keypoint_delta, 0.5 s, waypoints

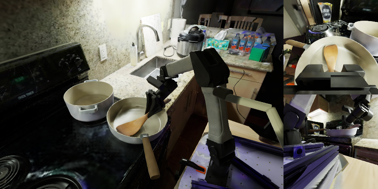R 32 524 612, -72 47 -51, -57 2 82, 16. Camera 629, 0 55 83, 100 0 0

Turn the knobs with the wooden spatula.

R499500501516499477483499523
